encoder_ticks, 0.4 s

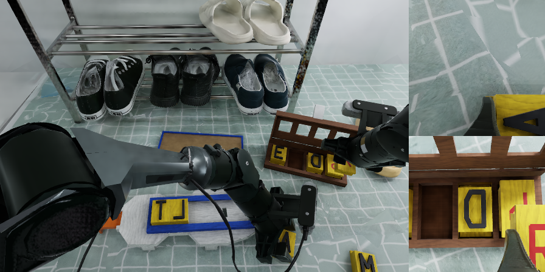R joints 14 87 -47 -29 29 54, 346 -279 93, 47 -16 -87, -32 -95 0, 36. L joints -50 117 -75 -52 40 95, 192 -127 29, -20 -55 -81, -93 36 -1, 58. Camera 2 35 527, 69 0 -72, -1 -100 0
2205,3037,1515,1718,2382,2665,36,1482,3384,1194,1452,2508,3124,58

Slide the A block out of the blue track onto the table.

2179,3002,1454,1974,2481,2529,26,1493,3348,1186,1468,2547,3076,58
